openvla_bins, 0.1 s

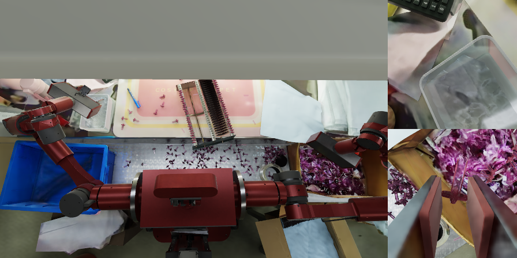R 529 107 837, 8 24 97, 77 60 -22, 17. L -441 -145 832, 1 -33 94, 81 56 19, 92. Base. Camera 1036, 0 -28 -96

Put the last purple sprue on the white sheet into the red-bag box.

132 136 129 130 127 120 9 128 128 128 128 128 128 254 128 128 128
